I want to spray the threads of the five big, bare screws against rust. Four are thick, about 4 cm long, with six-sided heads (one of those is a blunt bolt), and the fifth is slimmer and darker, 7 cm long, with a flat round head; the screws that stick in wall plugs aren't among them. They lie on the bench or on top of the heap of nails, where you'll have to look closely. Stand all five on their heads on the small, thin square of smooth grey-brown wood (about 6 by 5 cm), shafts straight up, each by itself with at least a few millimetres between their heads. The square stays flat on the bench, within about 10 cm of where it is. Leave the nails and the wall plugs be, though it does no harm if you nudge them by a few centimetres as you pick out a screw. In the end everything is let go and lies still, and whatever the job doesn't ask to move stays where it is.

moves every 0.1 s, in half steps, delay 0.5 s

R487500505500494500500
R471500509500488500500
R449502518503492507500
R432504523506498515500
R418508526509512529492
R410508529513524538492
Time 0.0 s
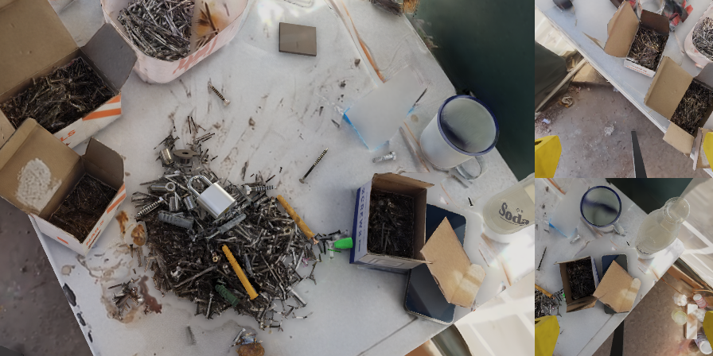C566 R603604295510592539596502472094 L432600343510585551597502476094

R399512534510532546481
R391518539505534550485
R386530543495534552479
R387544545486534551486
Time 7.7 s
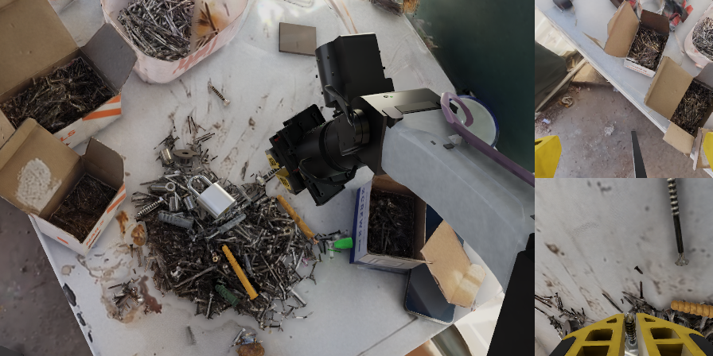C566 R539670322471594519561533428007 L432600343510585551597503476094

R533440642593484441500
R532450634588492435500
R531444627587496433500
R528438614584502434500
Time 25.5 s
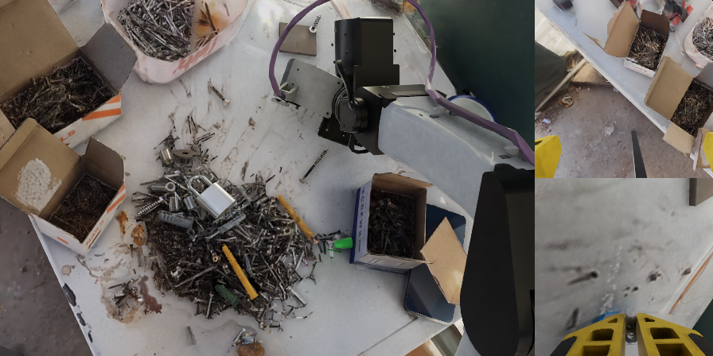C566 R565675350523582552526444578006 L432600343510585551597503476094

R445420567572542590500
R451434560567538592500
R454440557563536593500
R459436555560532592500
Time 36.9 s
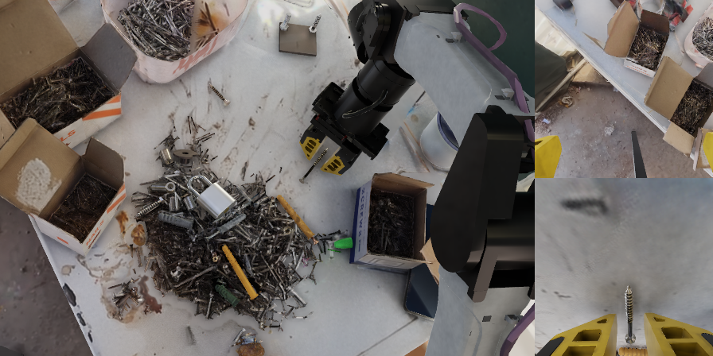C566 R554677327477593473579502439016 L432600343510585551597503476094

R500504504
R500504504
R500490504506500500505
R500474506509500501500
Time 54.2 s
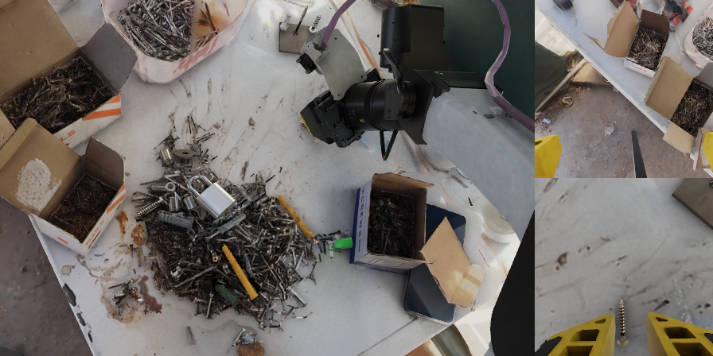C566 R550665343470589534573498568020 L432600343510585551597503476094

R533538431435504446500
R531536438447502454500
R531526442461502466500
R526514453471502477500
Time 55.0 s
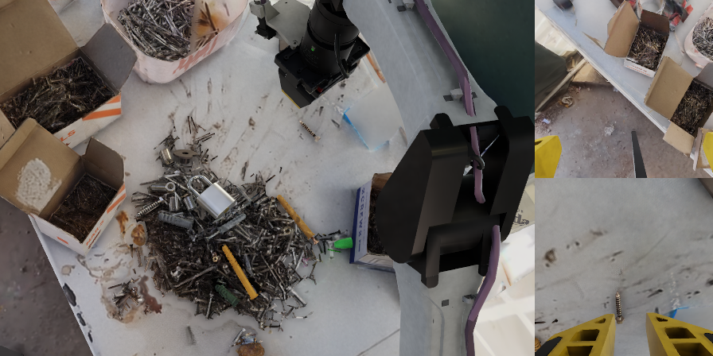C566 R548666346509599493573498568020 L432600343510585551597503476094

R507508484491500493500
R504506488491500495500
R501504493
hold
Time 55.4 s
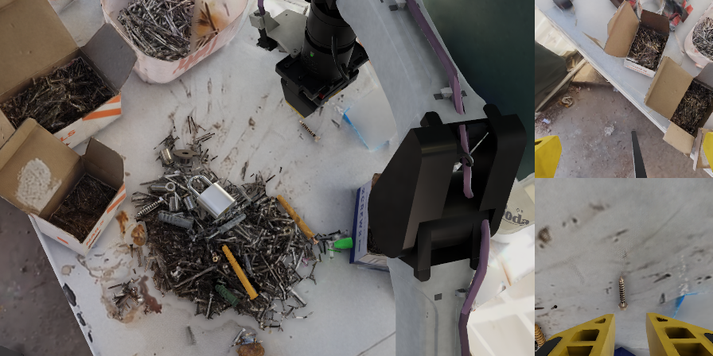C566 R550667343513598487574499568020 L432600343510585551597503476094

hold
hold
hold
hold
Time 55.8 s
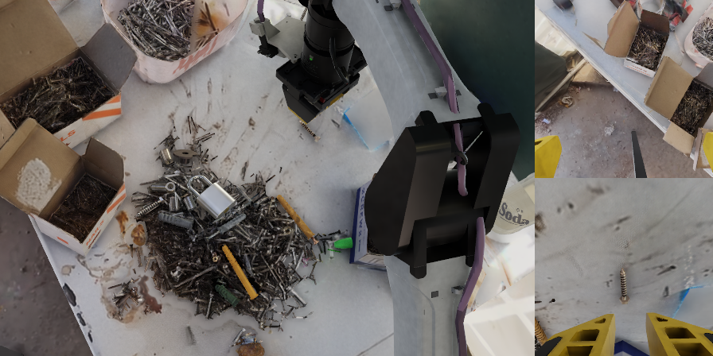C566 R551667341517597483574499567020 L432600343510585551597503476094

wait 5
R498514501497500499505
R499530498495500498505
R499546496490500497500
R500560494488500496500
R500556496490500497500
R499546496
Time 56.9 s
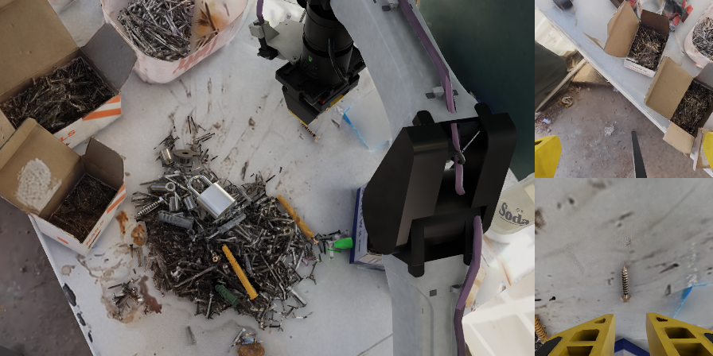C566 R551667340518597482574499568021 L432600343510585551597503476094

R498530501
R499526498
R499522498
R499518498
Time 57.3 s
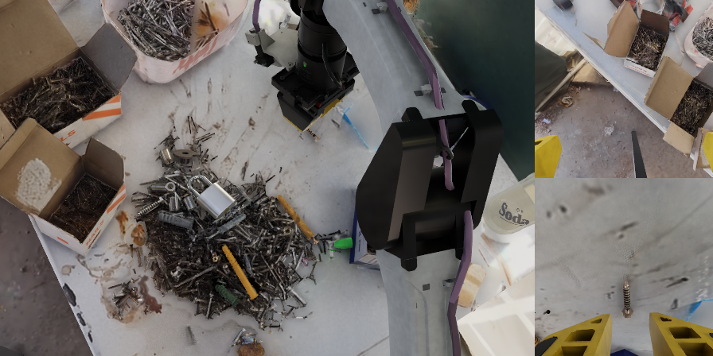C566 R551672340519596479574501568024 L432600343510585551597503476094

R499514498
R500514496
R500514496497500499495
R500514496497500499495
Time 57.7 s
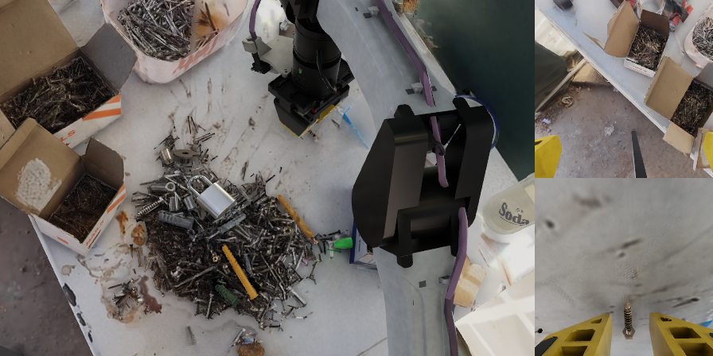C566 R551677340519596477574501568024 L432600343510585551597503476094

R500512496497500499490
R500510496497500499490
R500508496497500499492
R501506497497500499494
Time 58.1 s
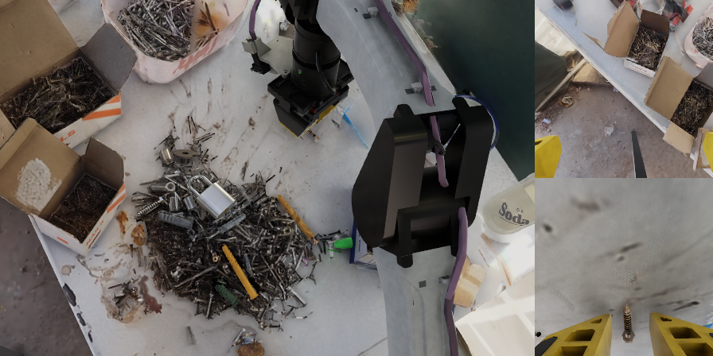C566 R551677340519596478574501568023 L432600343510585551597503476094

R501504497497500499495
R502504499498500501495
R502504499498500501495
R502504499498500501495
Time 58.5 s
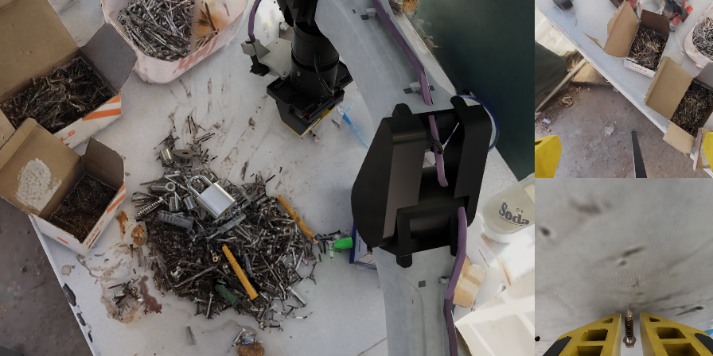C566 R551678340519596477574501568010 L432600343510585551597503476094

R502490499503500501505
R503474501505500502500
R500458506519504503500
R498442512532506505500
R494430524555512508500
R489420548577518515500
R481410572598522519500
R473408595610524523500
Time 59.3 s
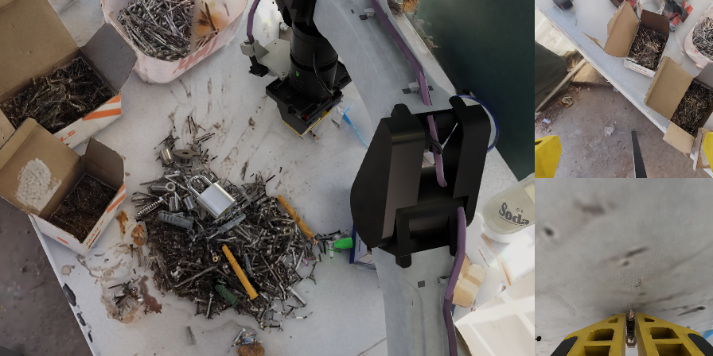C566 R551678340519595477574501568006 L432600343510585551597503476094

R468414608614524528500
R466418610613526530500
R467418617615528534500
R466410619616528538500
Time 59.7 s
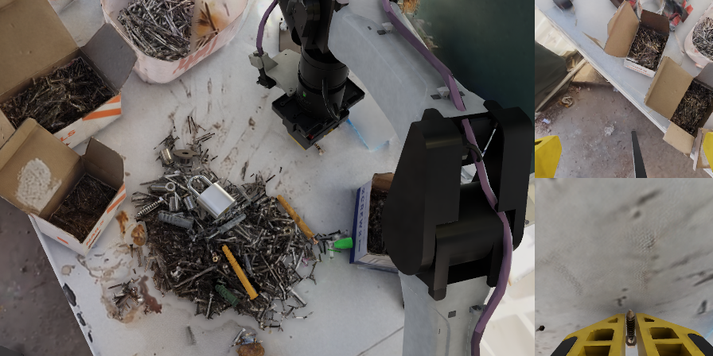C566 R552676335517598489577494563006 L432600343510585551597503476094

R466402621616528542500
R466398621616528548500
R469402611613528552500
R470406602612526554500
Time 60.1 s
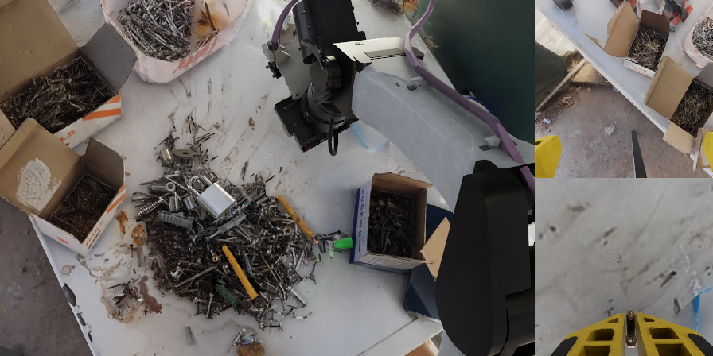C566 R551673339511597522584479550006 L432600343510585551597503476094

R472412593606524555500
R477416578599520553500
R484428562581516545500
R488440552564512537500
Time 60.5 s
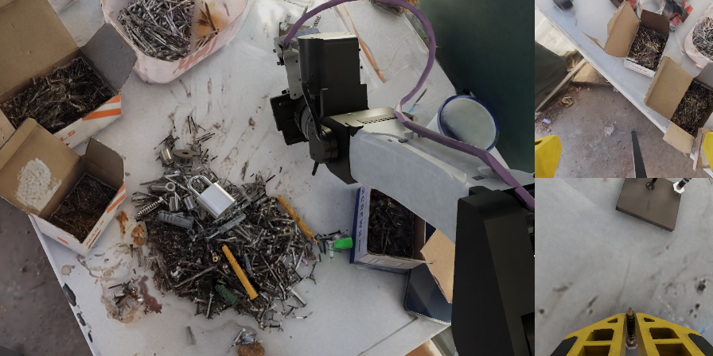C566 R548673350503577563593475526006 L432600343510585551597503476094

R493442535545508525500
R494442524531504518500
R495444515522502511500
R494444513521502509500
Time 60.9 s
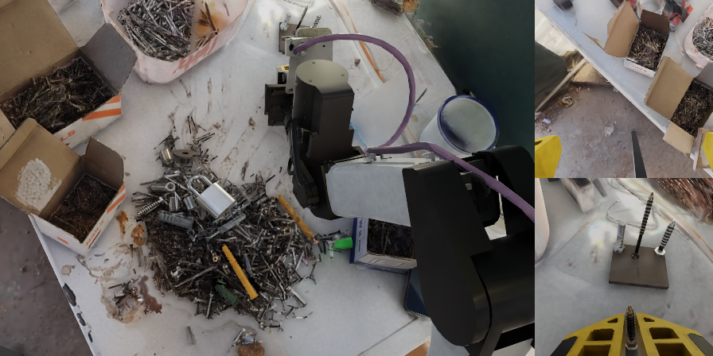C566 R545672361499546589599489507006 L432600343510585551597503476094

R494444513520502507500
R495444515520502507500
R494448513520502507500
R496452512517500506500
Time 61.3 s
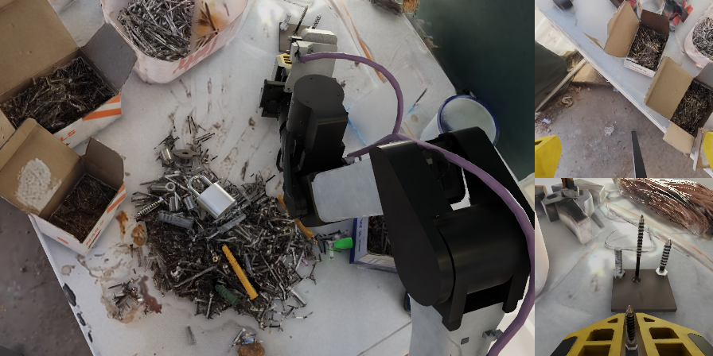C566 R545672365499533594600498502006 L432600343510585551597503476094

R496460510512500504500
R499470507508500503500
R500478504
R499482503
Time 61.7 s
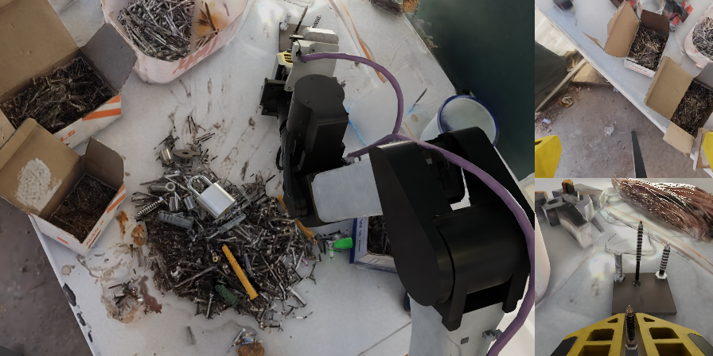C566 R544671365499531595600499501006 L432600343510585551597503476094

R499484503
R499486503
R500494500
hold
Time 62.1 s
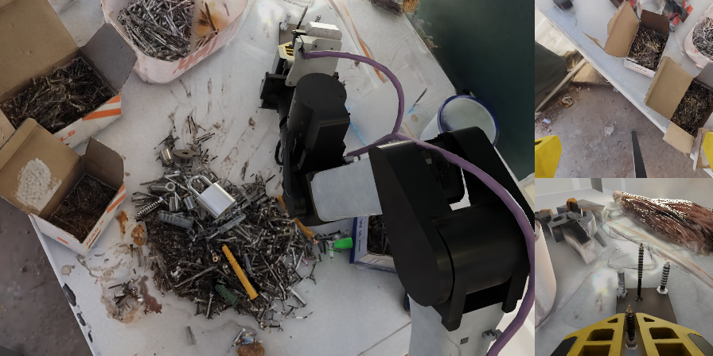C566 R544668366499526597600501501006 L432600343510585551597503476094

R499506498
R499506498
R499506498
R501506497
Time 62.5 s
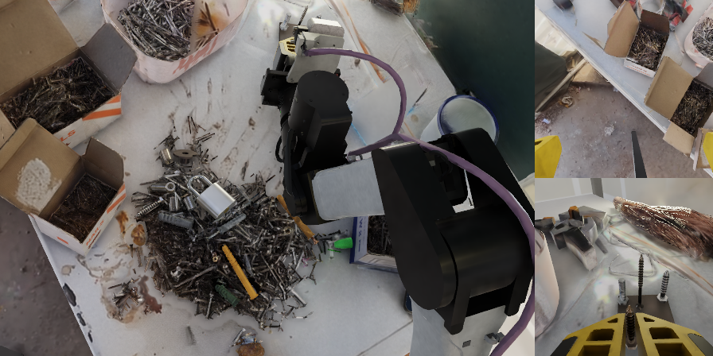C566 R544665366498524597600502501006 L432600343510585551597503476094

R501506497
R499506498
R500504500
R501506497
R501510513504500499500
R503512525511500500500
R505516539515500500500
R508530542515500500500
R506540526510498498500
R510536513505500496500
R509530505
R506526504
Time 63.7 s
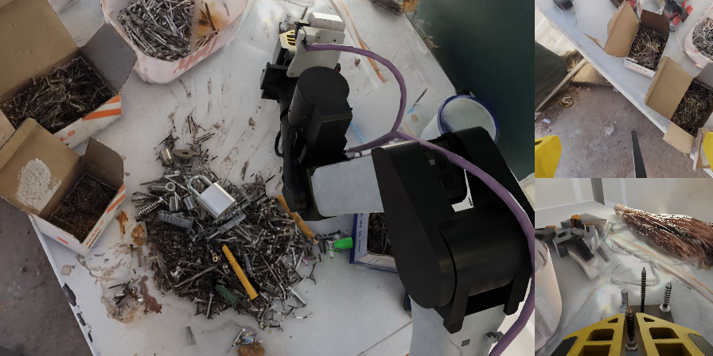C566 R543663369498520598600503501006 L432600343510585551597503476094

R505530502
R506536500
R506536500
R504536500
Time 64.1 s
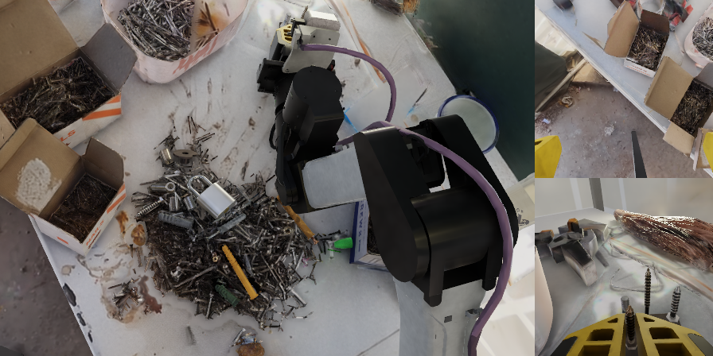C566 R543667372499516599600504501006 L432600343510585551597503476094

R505532502
R505532502
R504530500
R504528500
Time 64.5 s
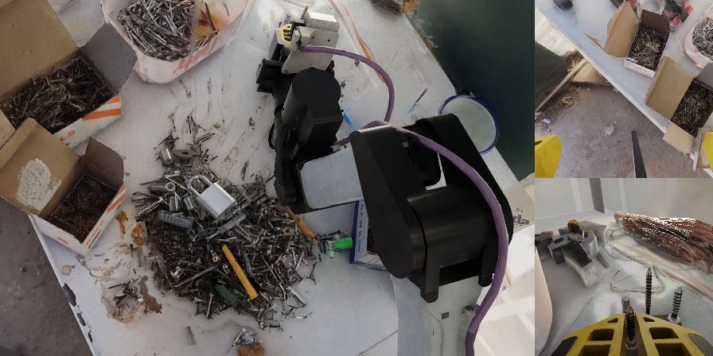C566 R543667373499515599600504501006 L432600343510585551597503476094

R506528500499498496514
R506528500499498496509
R506526500
R504516500
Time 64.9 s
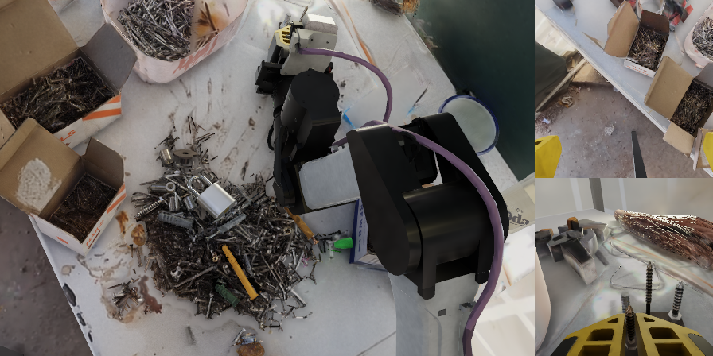C566 R543668373499515599600504501006 L432600343510585551597503476094

hold
R499496503
hold
R499496486498498501500
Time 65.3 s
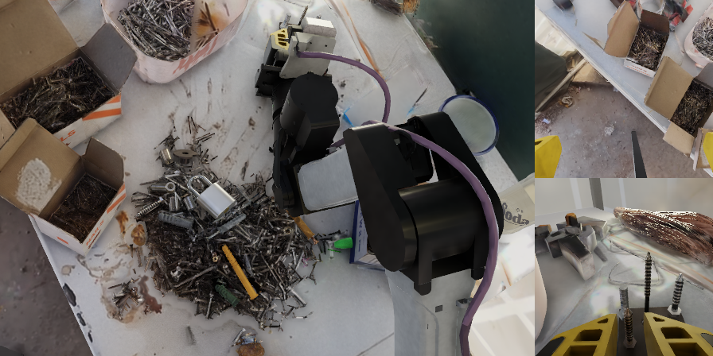C566 R544671373499515599600503501016 L432600343510585551597503476094

R498492473496498500500
R492484452491492493500
R482470438486488486500
R474464435479480474500
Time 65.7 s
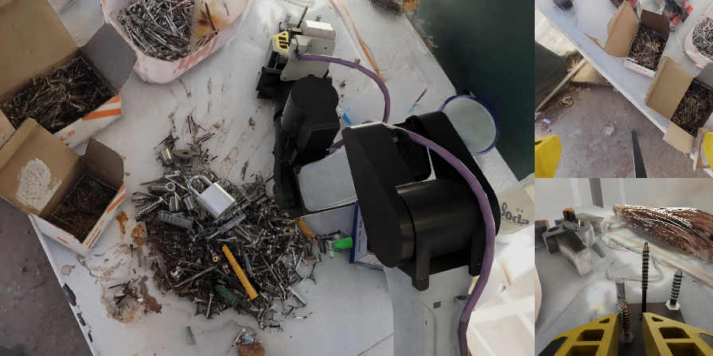C566 R544672373499515599600502501015 L432600343510585551597503476094

R461456440475470465500
R449462436471460454500
R445478427465452445500
R437496413461446440500
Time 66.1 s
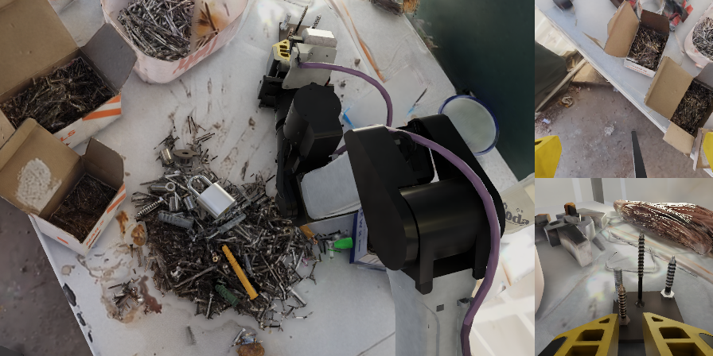C566 R544673370498516599600501502015 L432600343510585551597503476094

R434510406461442440500
R433518397462438442500
R434522393463434444500
R434522388464432448500
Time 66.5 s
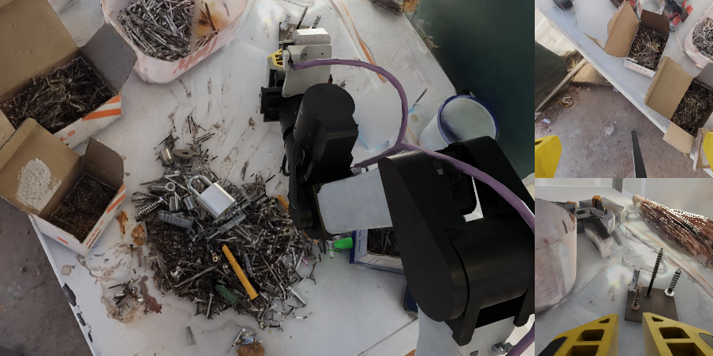C566 R541665362490526596598488513015 L432600343510585551597503476094

R433522385467430449500
R433518385469428454500
R432510389470426458500
R434504393472424462505
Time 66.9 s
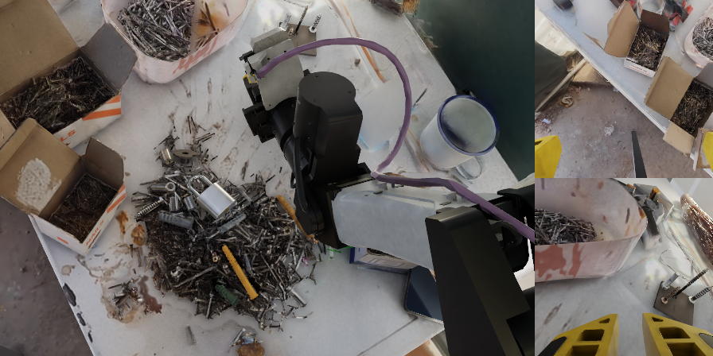C566 R531660351473544586582464544015 L432600343510585551597503476094

R436500392473422464505
R441504390470420467500
R446506386466420468500
R453512387463420472500
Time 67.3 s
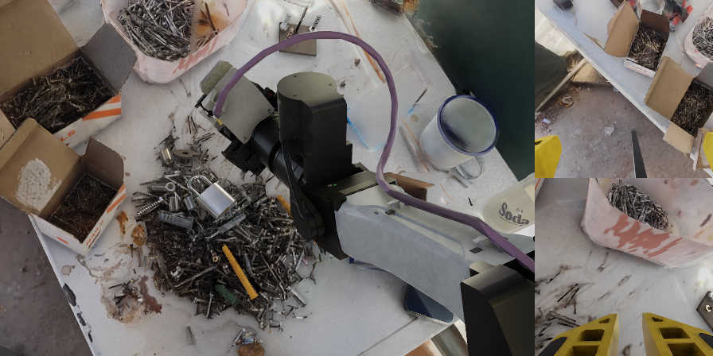C566 R521662337460563567552456573015 L432600343510585551597503476094

R457522388457418472500
R469538390449422475500
R480542392446426478500
R492540398448440484500
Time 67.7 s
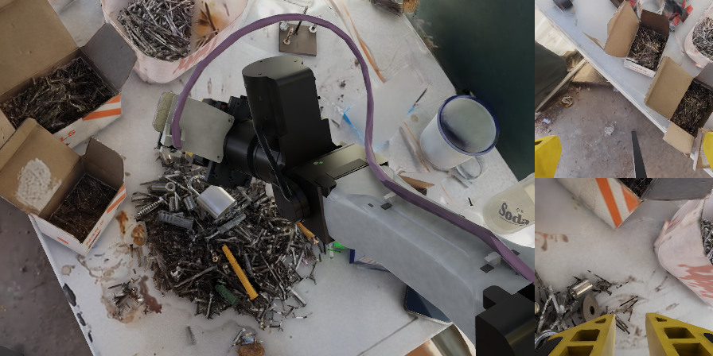C566 R510660326451575544514457589019 L432600343510585551597503476094

R496538405454452486500
R503524417461468490500
R507512431471480492500
R508500445479488496500
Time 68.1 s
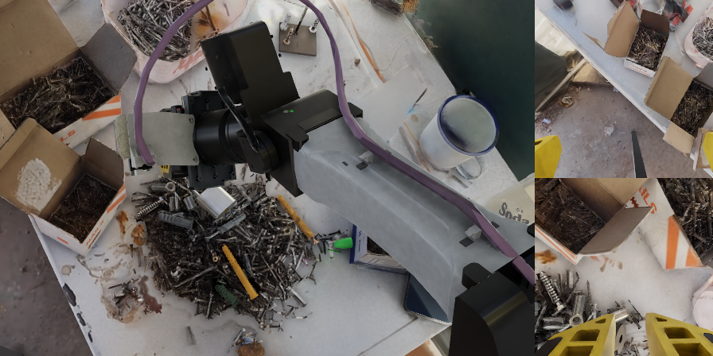C566 R501660319448584515476469592019 L432600343510585551597503476094

R506496455481492497500
R505496459483494496500
R504496462484496498500
R506498465486498497500
